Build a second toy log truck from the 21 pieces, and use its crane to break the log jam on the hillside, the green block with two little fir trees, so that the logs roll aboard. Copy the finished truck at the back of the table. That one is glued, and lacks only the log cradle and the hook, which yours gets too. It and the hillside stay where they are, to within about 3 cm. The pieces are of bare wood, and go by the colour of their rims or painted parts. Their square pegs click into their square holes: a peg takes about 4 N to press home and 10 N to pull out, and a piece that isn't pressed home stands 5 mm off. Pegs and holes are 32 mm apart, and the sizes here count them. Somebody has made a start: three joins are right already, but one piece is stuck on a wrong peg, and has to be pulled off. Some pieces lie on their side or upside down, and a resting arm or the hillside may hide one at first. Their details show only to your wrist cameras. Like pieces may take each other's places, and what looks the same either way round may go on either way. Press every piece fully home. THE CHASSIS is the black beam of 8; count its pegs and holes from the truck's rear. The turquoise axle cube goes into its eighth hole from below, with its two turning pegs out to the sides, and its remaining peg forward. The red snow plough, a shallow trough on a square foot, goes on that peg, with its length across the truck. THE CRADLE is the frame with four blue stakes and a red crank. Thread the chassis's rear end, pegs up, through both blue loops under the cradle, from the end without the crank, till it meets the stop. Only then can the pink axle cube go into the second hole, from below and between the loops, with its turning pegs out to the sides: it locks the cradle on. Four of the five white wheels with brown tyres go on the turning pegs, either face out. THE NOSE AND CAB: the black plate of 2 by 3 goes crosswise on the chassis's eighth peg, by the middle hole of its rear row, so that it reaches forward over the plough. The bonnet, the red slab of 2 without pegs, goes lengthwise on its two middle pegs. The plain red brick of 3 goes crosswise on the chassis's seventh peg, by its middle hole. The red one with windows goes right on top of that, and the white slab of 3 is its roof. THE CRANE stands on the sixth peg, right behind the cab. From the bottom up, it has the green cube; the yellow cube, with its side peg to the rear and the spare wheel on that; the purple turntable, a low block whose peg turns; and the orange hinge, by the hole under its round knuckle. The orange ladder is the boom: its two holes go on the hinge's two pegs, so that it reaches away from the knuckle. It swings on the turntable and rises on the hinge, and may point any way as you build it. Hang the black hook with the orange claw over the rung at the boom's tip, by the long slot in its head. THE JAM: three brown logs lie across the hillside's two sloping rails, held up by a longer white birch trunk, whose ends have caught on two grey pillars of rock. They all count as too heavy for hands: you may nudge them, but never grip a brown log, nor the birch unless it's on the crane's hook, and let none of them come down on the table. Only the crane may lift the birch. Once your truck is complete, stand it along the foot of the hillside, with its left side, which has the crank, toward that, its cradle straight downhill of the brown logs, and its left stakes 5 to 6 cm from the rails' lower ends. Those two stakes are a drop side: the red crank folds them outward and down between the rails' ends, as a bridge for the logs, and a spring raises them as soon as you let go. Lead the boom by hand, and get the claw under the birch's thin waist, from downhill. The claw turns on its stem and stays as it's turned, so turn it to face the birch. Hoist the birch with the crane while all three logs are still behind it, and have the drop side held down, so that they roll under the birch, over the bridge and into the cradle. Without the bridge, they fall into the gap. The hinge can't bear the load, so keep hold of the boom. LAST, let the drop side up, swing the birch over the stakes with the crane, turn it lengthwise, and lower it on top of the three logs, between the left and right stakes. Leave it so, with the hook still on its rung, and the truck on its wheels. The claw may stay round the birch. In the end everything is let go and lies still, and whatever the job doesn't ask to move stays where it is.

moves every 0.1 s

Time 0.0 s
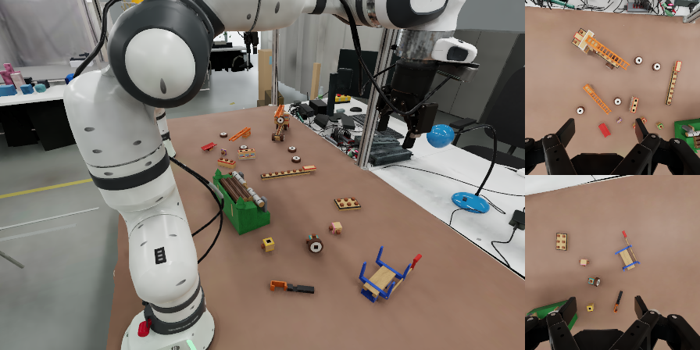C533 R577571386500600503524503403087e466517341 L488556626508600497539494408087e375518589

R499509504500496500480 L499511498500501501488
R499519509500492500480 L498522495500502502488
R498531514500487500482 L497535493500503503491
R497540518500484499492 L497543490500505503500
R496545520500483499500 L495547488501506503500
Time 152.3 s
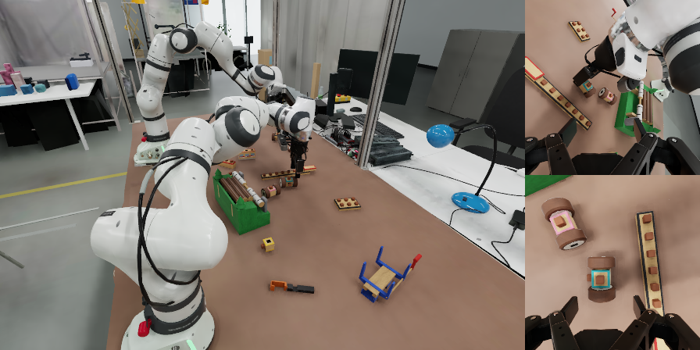C533 R538668507494600498487501599084e475580412 L517627542501558418452429449084e408535591

R504483491
R505487490
R505487491
R505487491
R505487491
R505487491
R505487491
R504488492
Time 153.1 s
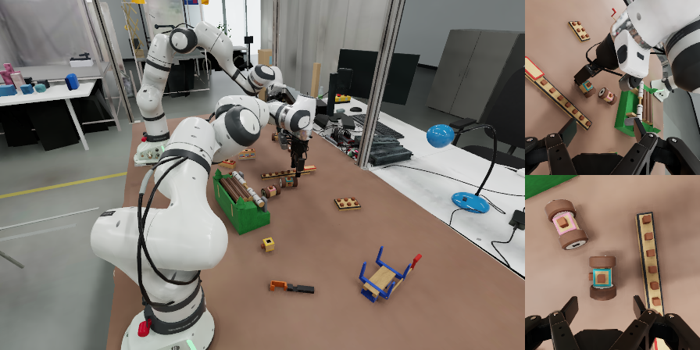C533 R539667507494600498487501599084e475579412 L517627542501558418452429449084e408535591

R503489492
R503489493
R503490493
R503490493
R503489493
R503489493
R503489493
R503490493
R503490493
R502490493
R502492493
R502493493
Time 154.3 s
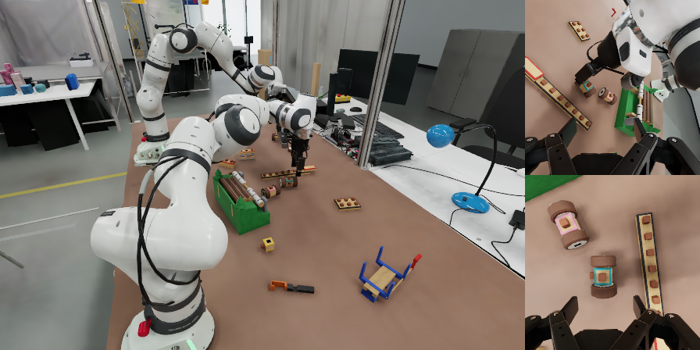C533 R539666507493600498487501599084e475578411 L517627542501558418452429449084e408535591

R502494493
R502494493
R501495494
R500497495
R499499497
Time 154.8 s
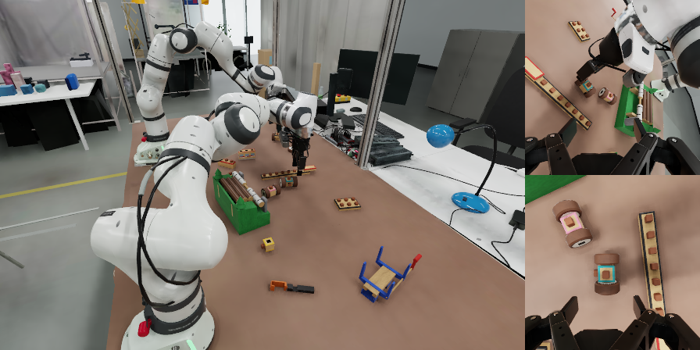C533 R540665505494600497487503599084e475577411 L517627542501558418452429449084e408535591

R498500498
R497501499
R497502500
R497502500
R497502500
R497501500
R497501501
R497501501
R497501501
R492497492 L505504499502498501472
R488493483 L509508498505495501472
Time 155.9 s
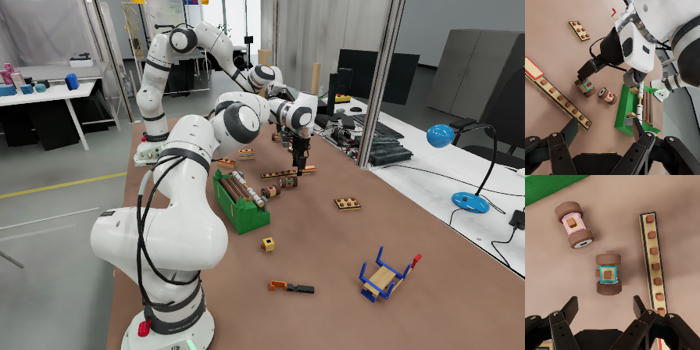C533 R540664504494600496488503599084e474575411 L517627542501558419452429449075e408535591

R482488472501500499500 L514514497509492502475
R479483465 L518520495512489502486
R477482460 L519521493513489502500
R475481456502499499500 L519522493514488502500
R475482454 L520522495515488502500
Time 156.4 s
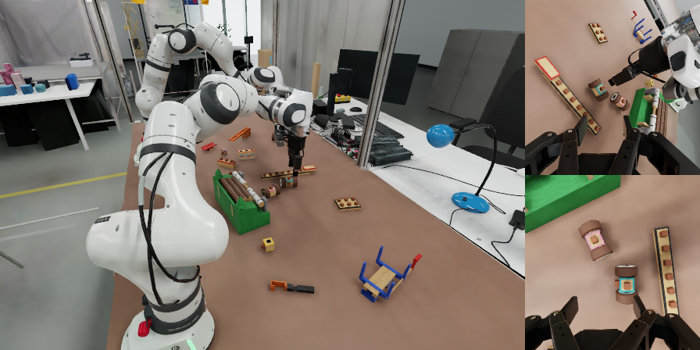C533 R533658493495600495489504599084e462560407 L522633539509567427461435435056e409535588

R476483455503499499500 L520521498515488502500
R476483455503499499500 L520522499514488502500
R476483455503499499500 L521523499514487501500
R477483457503498499500 L521524500514488501500
R477481458503498499500 L522524499515488502500
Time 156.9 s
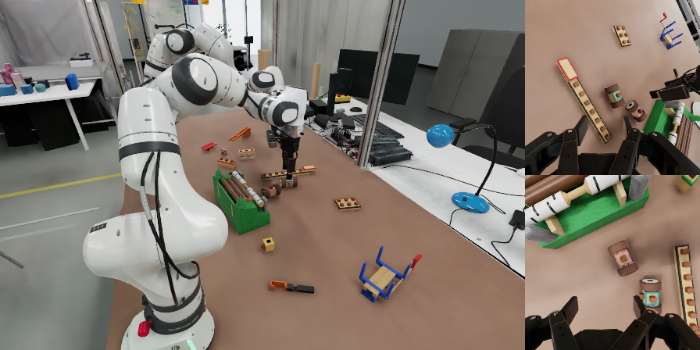C533 R525652477495600495489505599084e451545398 L528639538517578440472446421056e410535583

R478480459504498498500 L523524499515487502500
R479480462504499498500e491456452 L525523498514487501500
R479480462504499498500e496456447 L527522498514487501500
R478479462504500499500 L529522497514487501500
R479478465505500499500 L530521498513488500500
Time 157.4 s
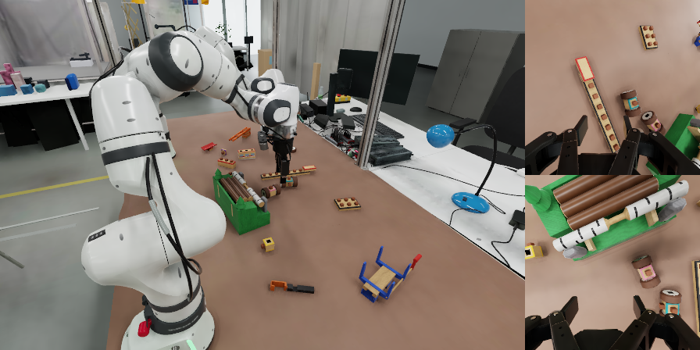C533 R518646461498600494487506599084e447531382 L533647537522588457486459410056e412538576

R478477466505501499500 L531522497514488500500
R478478466506501500500 L531522497514488500500
R480478473506501500500 L531522497514488500500
R482486482506501502500 L527515497510491499500
R480489486507502504500e494488466 L530518496512489499500
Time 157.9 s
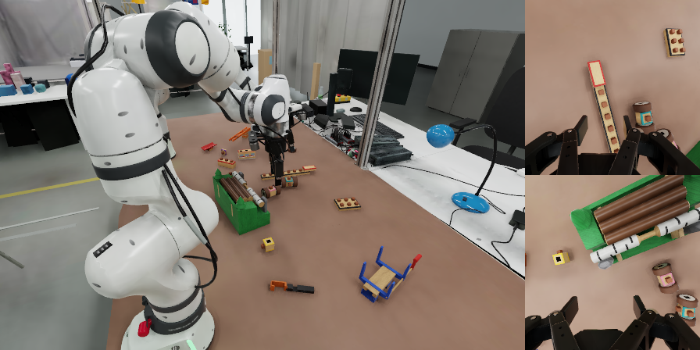C533 R512639447502600492486508599084e455519360 L538653535523593473499472404056e416543568

R480490489508502505500e459498488 L532520497514487499500
R490487494508503502500e435502505 L530517497513489499500
R500484497507503498500e419503517 L529518494513490499500
R505487498505503496500e412504527 L528517494512491499500
R508491500504503495500e411505534 L526516496512491500500
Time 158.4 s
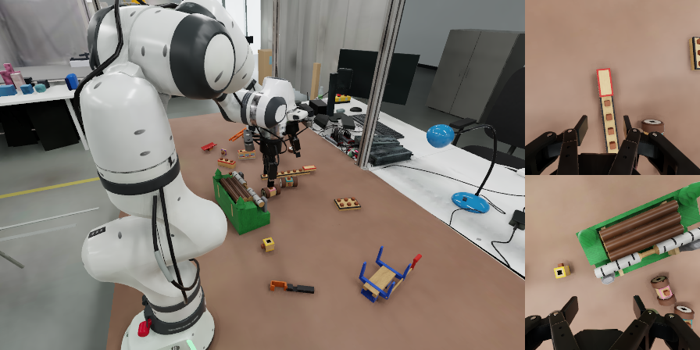C533 R506637444495600496485503599084e465517348 L544659535526596487511484402056e420550561

R509495501503503496500e413507539 L524514497511492500500
R509498503503503497500e418508541 L522511497510493500500
R508500505503503498500e422508542 L520509497509495500500
R508500507503503499500e427509542 L518508497508495500500
R507500509504503500500e429509542 L517506497507496499500
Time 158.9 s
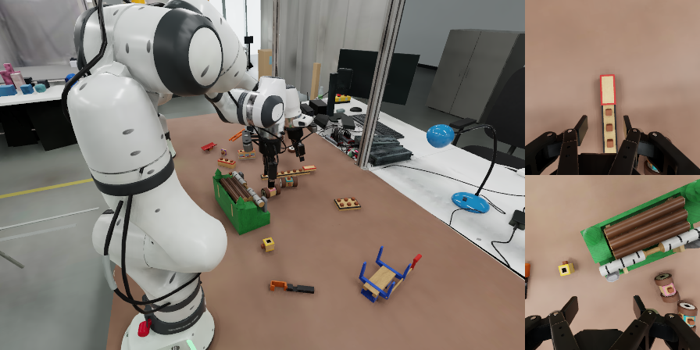C533 R506636442499600495486504599084e461517347 L549664534525597499520493402056e423558555

R506499510504503500500e430509542 L516506497507496499500
R506499511504502500500e431509542 L514505496507496499500
R505499511504502500500e431509542 L512504496507497500500
R506499511504502500500e431509542 L510502496505499499500
R506499510504503500500e431509542 L509500497504500499500
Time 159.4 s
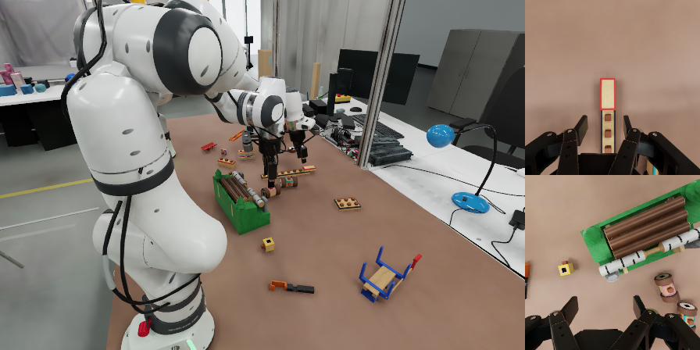C533 R506636442499600496486504599084e461517347 L551665533524597503524497403056e424562553

R506499510504503500500e431509542 L508499498504500499500
R506499510504503500500e431509542 L507499499504500499500
R506499510504503500500e431509542 L507499498504500499500
R506499510504503500500e431509542 L506499498503500499500
R505500508503502501500e431509542 L506499497503500499500
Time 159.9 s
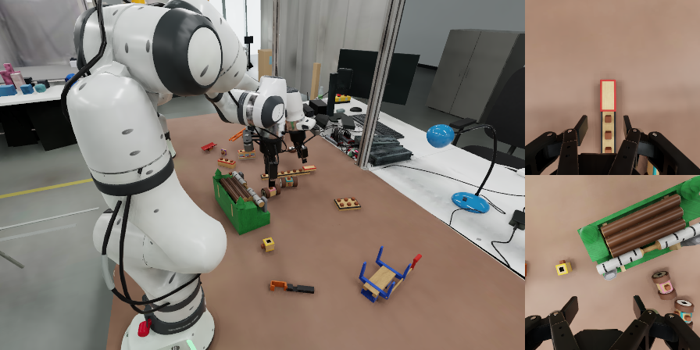C533 R507636443499600498487502599084e461517347 L551665534525597504524498403056e425563553

R503500506e431509542 L506499497503500499500
R501501505e431509542 L506499497503500499500
R500501505e430509542 L506499497503500499500
R499501505e430509543 L505499497503500499500
R500501505e430509542 L505500498
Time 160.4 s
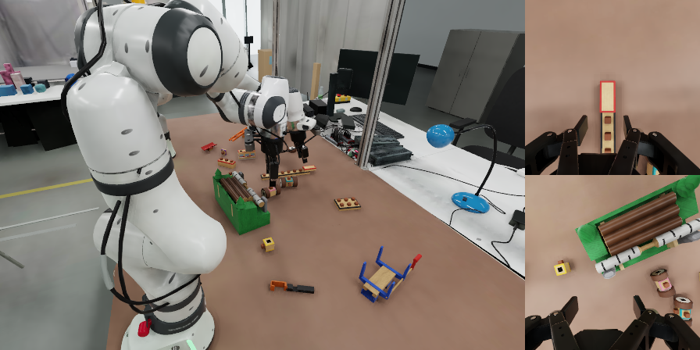C533 R508636443498600499489501599084e461517347 L552665533525597504524498403056e425563552

R500501504e430509542 L503500498
R500501504e430509542 L502500500
R500501504e430509542 L502500501
R500501504e430509542
R500501504e430509542
R499501504e430509543
R499501504e430509543
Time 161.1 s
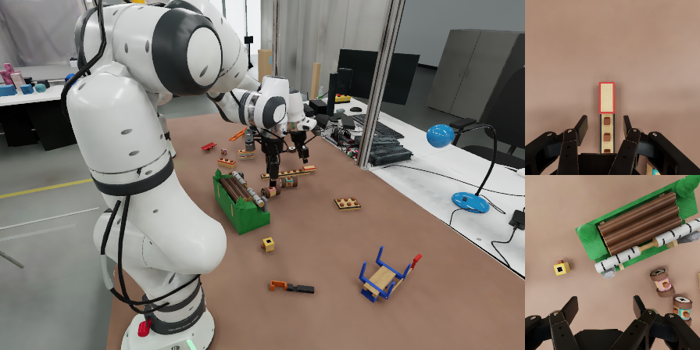C533 R508636443498600499489500599084e461517347 L553665533525597505524499403056e425564552

R499501504e430509542
R499501504e430509542
R499501504e430509542
R499501504e430509542
R499500504e430509542
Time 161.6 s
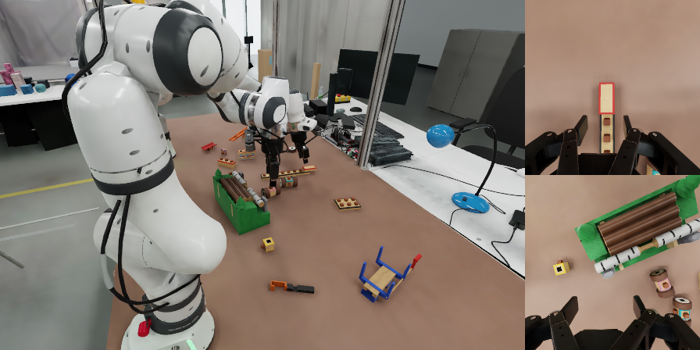C533 R508636443498600499488501599084e461517348 L553665533525597506524500403056e425565552

R499500503e430509541
R499500502e430509539
R498499501e430509538
R498499501e429509538
R498499501e429509538
R498499501 L502508500
R498499501 L504516501
R498499501 L507523502
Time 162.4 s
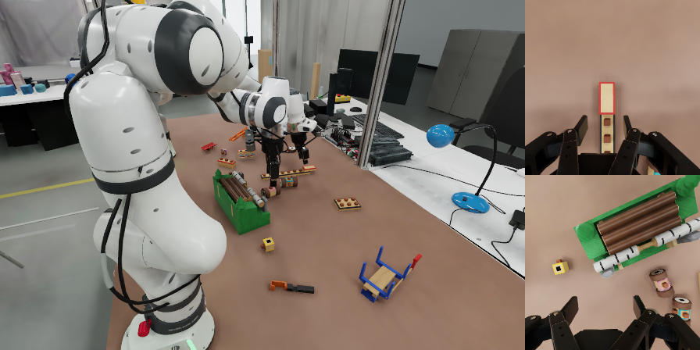C533 R508636444498600499488501599084e461517348 L553667533525597507524501403056e425566551

R498499501 L509526503
R498499500 L510522502
R498500500 L511518501
R498500500 L511514499
R498500500 L510511498
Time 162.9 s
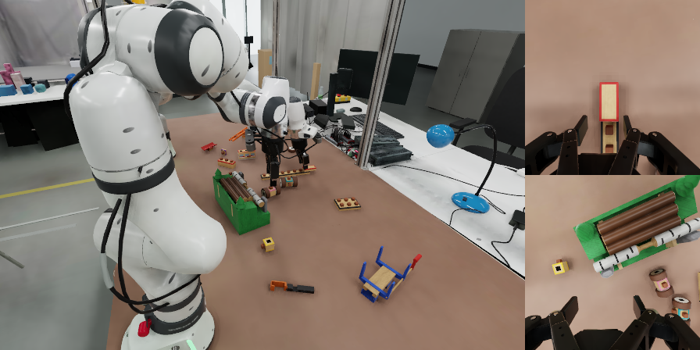C533 R508636444498600499488501599084e461517348 L554675535524597509524503403056e428571551

R498500500 L509509498
R498500500 L509509497497500499500
R498500500 L508509497497500499500
R498500500 L508508497497500499500
L506507497497500499500
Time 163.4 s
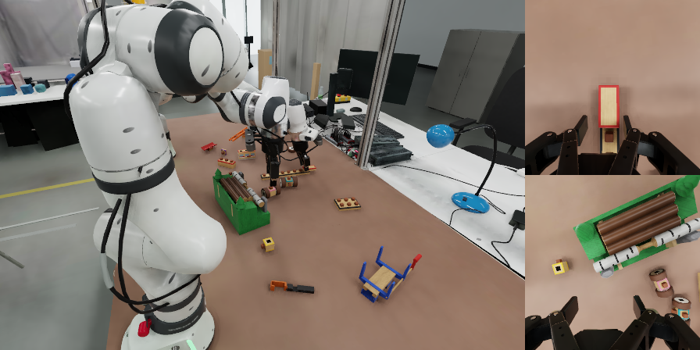C533 R508636444498600499488501599084e461517348 L555678535524597509524503403056e429574551

L506507496497500499500
L505505496497500499500
L505503496497500499500
L504502497496500499500
L504501497496500499500
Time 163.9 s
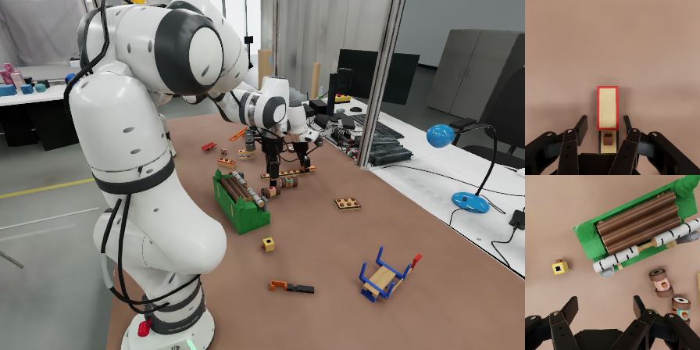C533 R508636444498600499488501599084e461517349 L556679535524597509524503403056e429576551

L504501497496500499500
L504501496496500499500
L503501495496500499500
L503501495496500499500
L503501495496500499500
L503501496497500499500
L503501496497500499500
L503501496497500499500
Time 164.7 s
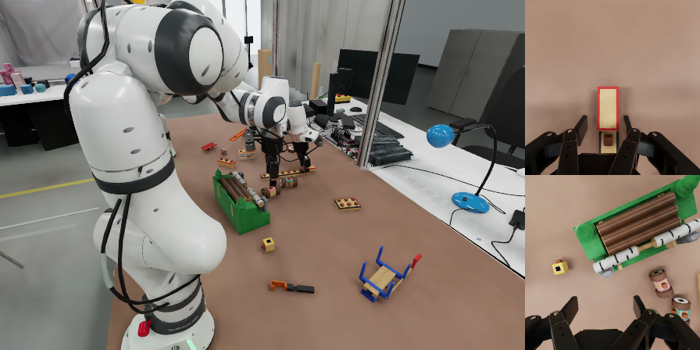C533 R508636444498600499488501599084e461517349 L556679535524597509524503403056e429576552

L503501497497500499500
L504501496497500499500
L505501495497500499500
L505501495
L504502496
L503502497
L502502497
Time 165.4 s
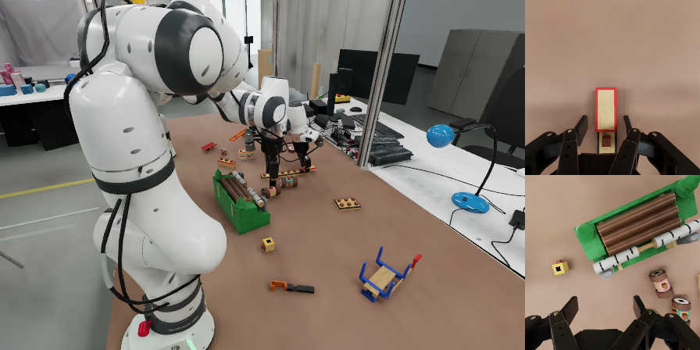C533 R508636444498600499488501599084e461517349 L556679535525597508524502403056e430576552

L502501497
L503501497
L503501497
L502501497
L502501497
L502501497
L502501497
L502501497
L502501497
L502501498
L502501499
L502501499
L502501498
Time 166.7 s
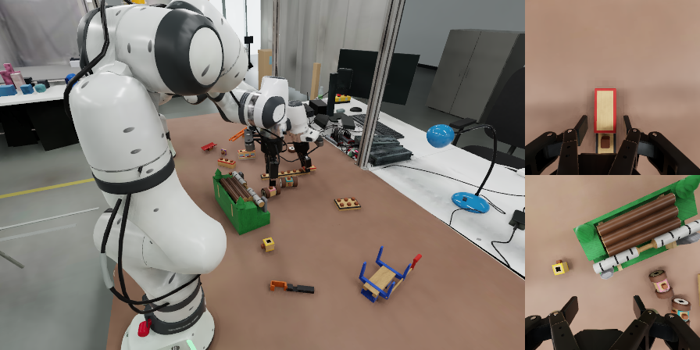C533 R508636444498600499488501599084e461517349 L557679534525597507524501403056e430577553

L501500498
hold
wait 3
L500501499500500500460
L500501499500500500460
L500501499500500500460
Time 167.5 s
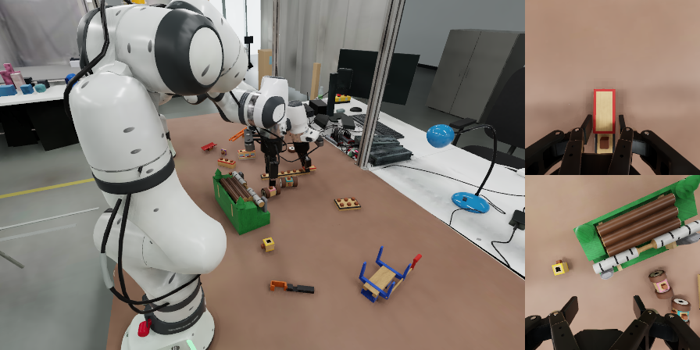C533 R508636444498600499487501599084e461517349 L557679534525597506524500403037e430577553

L500500499500500500460
L500500499500500500468
R502500499 L500500499500500500469
R502500499 L500500499500500500469
R502500499 L500500499500500500469
R502500499
R502500499
R502500499
R502500499
R502500499 L499497500
R502500499 L499494500
R502500499 L499487500
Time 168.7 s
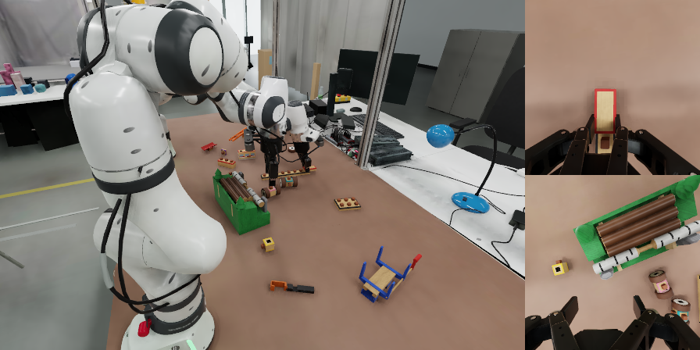C533 R507636444498600499487501599084e461517349 L557679534525597506524500403031e430577553

R502500499 L499481501
R502500499 L498471502
R502500499 L496463503
R502500499 L494456505
R502500499 L491453506502500503490
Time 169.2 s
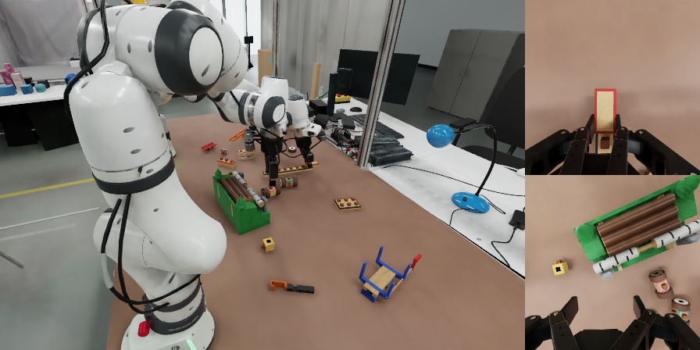C533 R508636444498600499488501599084e461517349 L560670532528596505524498403031e429574553

L488464505502504503490
L486476503503509503490
L483487500503516503490
L479494498503521504490
L477495495502525503490
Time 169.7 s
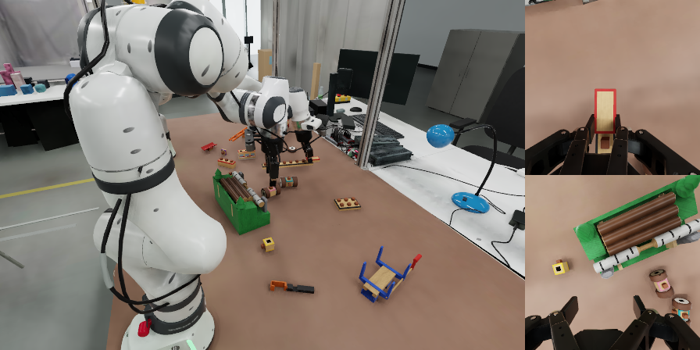C533 R508636444498600499488501599084e461517349 L559664531528596503513499401031e428570553

L478492493501527502490
L478491494501528502490
L478490494501529502490
L478489494502529501490
L479490493502529501490
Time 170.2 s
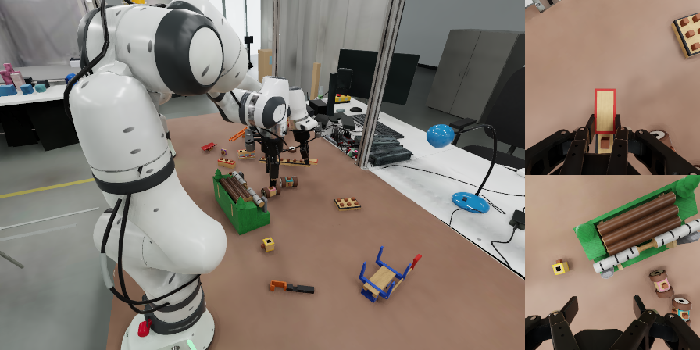C533 R508636444498600499488501599084e461517349 L556663526526596493477499403031e427566557

L478490493502529501490
L478491493502530501490
L478491493502530500490
L478491494503530500490
L478491494503530500490
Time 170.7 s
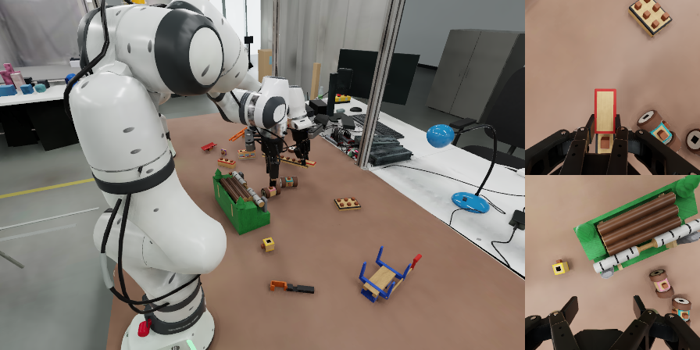C533 R508636444498600499488501599084e461517349 L553662521523596484448498414031e427563560

L478491493503530500490
L477491493503530501490
L476492493503530502490
L475492494504530502490
L476491494504530502490
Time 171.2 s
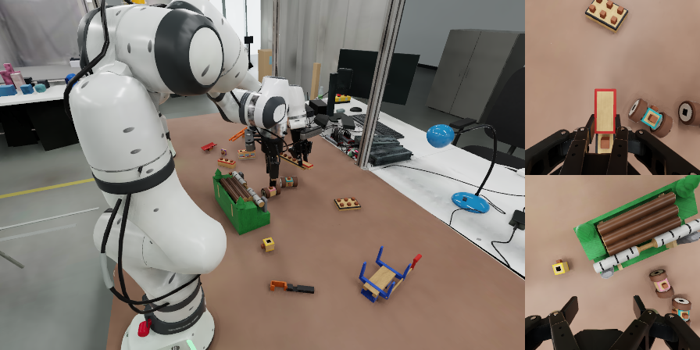C533 R508636444498600499488501599084e461517349 L550661516518596477422500437031e428562563

L477491494504530502490
L479490494504529502490
L483491498504522502490
L485492499504520502490
L486494499504519502490
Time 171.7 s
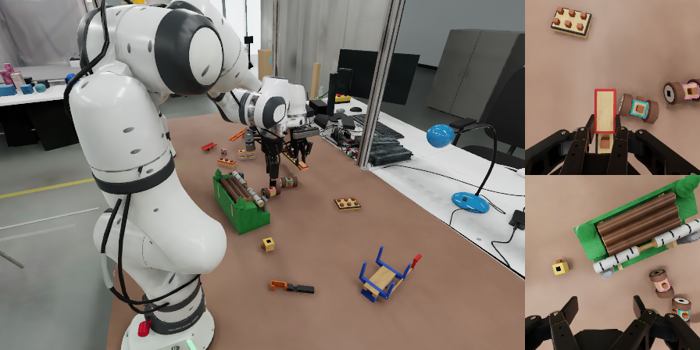C533 R508636444498600499488501599084e461517349 L545659512511596473407500464031e428562565

L486495497503520501490
L488496499503516501490
L489498500503515501490
L489498500504515502490
L490499500504514502490
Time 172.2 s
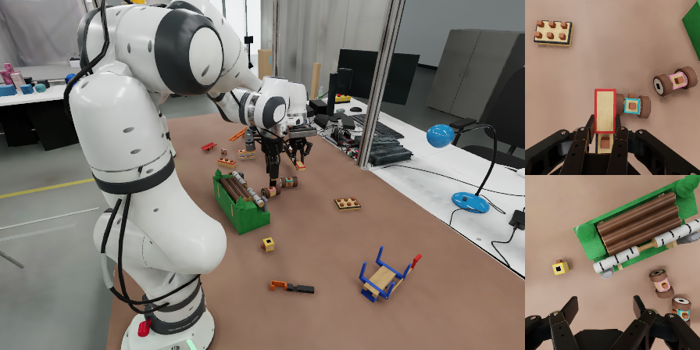C533 R508636444498600499488501599084e461517349 L543658510506596472402501480031e428562566

L492499500503512502490
L493499502503509501490
L494500503503506501490
L494500505504505502490
L494500504504504502490
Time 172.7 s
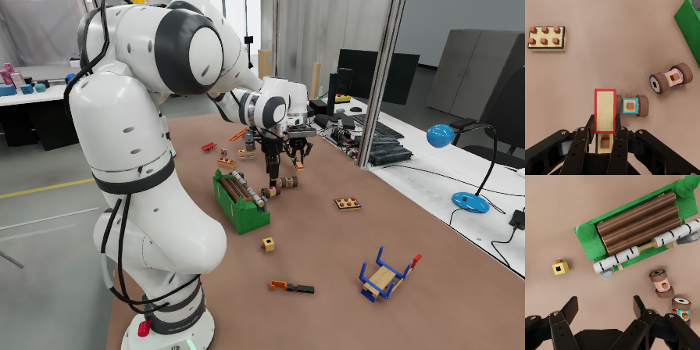C533 R508636444498600499488501599084e461517349 L542658510505596472401501485031e429563566

L494500504504504502490
L494500504503504501490
L494500504503504501490
L494499504503504501490
L494499504503503501490
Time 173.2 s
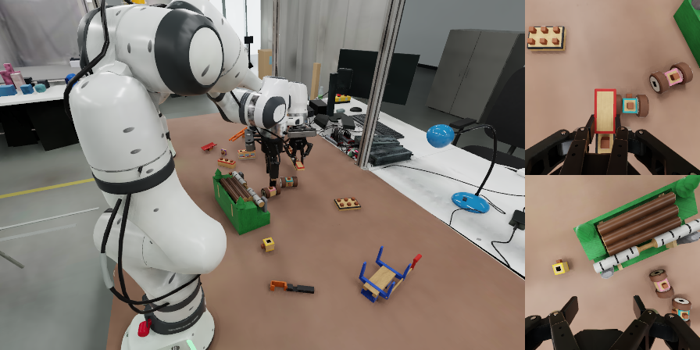C533 R508636444498600499488501599084e461517349 L542658510505596472401501486031e429563566

L494499504503503501490
L493500504503503501490
L493500503503503501490
L493500503503503501490
L488502499504503502490
L482505495504503502490
L476508491504502503490
L473510489505502503490
L474509491505501502490
L477506493505501501490
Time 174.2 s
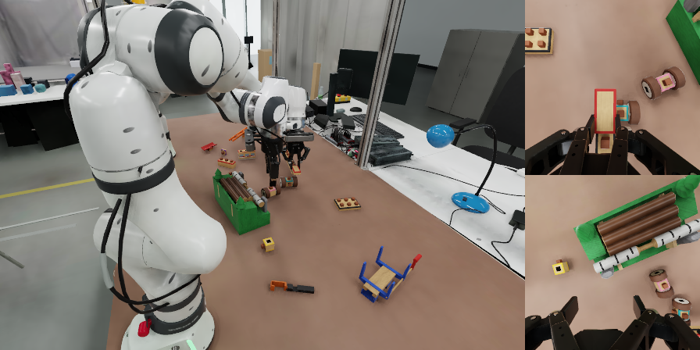C533 R508636444498600499488501599084e461517349 L538661505502596471401498487031e429563565

L479503496505500500490
L480501499505500500490
L481499501505500500490
L482497502505501500490
L484498504505501500490
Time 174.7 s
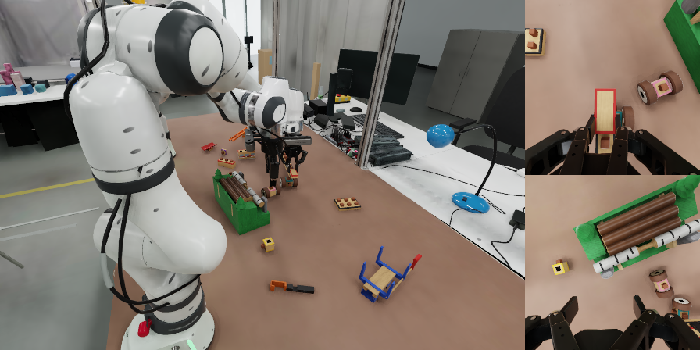C533 R508636444498600499488501599084e461517349 L535664502501596471401497487031e428563564

L486500505505501500490
L487500506505501500490
L488500506505501500490
L489500506505501500490
L489500506505501500490
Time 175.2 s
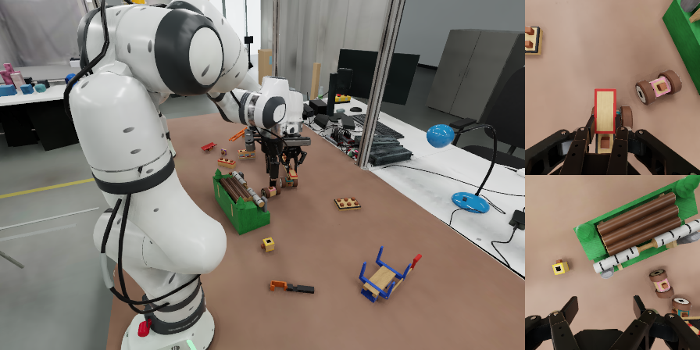C533 R508636444498600499488501599084e461517349 L534665502501596472401497487031e428562564

L490500505505501499490
L490499505505501499490
L490499505505501499490
L490498505505501500490
L490498505505501500490
L490497505505501500490
L490497505505501500490
L490497505505501500490
L490497505505501500490
L490497505505501500490
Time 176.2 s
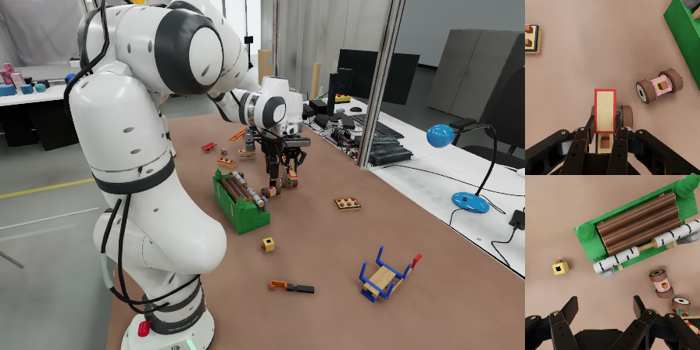C533 R508636444498600499488501599084e461517349 L534665502501596473401498487031e428562564

L490497504504500500490
L491496503
L494497503
L497498504
L498500504
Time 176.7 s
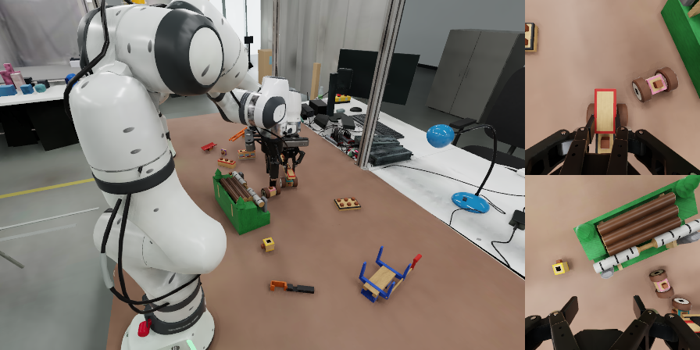C533 R508636444498600499488501599084e461517349 L532664502501597476401498487031e427560563

L499500503
L499500503
L500500503
L500500503
L500500503
L500500503
L500500503
L500500503
L500500503
L500500503
L500500502
hold
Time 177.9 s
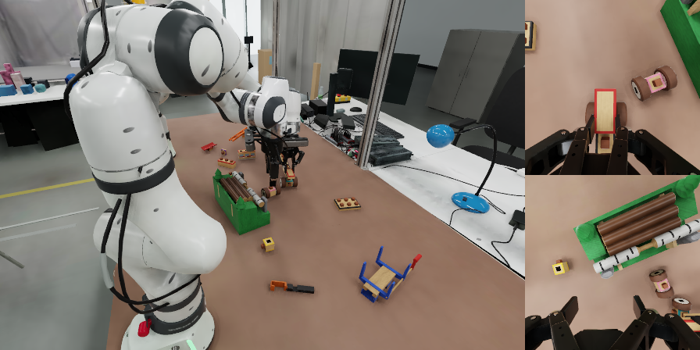C533 R508636444498600499488501599084e461517349 L531664503501597476401498487031e427560564

L501500502
L501500502
L501500502
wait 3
L501502501
L501503500
L501504500
L501504500
L501505500
L501505499
